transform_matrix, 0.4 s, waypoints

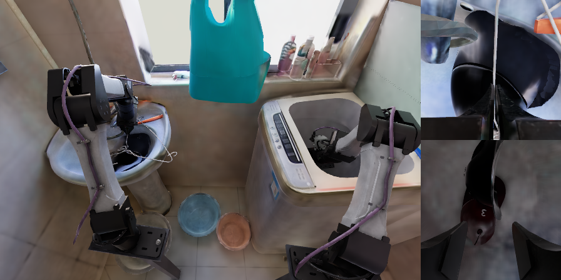R 459 -408 293, 55 5 -84, 18 -98 6, 59. L 415 470 493, 24 39 -89, 31 -90 -31, 2. Camera -107 5 1034, 68 11 -73, 13 -99 -3
right matrix: 0.817 0.184 0.547 0.459 0.186 -0.981 0.051 -0.408 0.546 0.060 -0.836 0.293; gripper: 0.059
left matrix: 0.920 0.313 0.237 0.415 0.206 -0.899 0.386 0.470 0.334 -0.306 -0.892 0.493; gripper: 0.002

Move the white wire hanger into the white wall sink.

right matrix: 0.820 0.174 0.545 0.452 0.139 -0.985 0.105 -0.399 0.555 -0.010 -0.832 0.384; gripper: 0.060
left matrix: 0.927 0.300 0.223 0.410 0.202 -0.904 0.377 0.471 0.314 -0.305 -0.899 0.488; gripper: 0.000
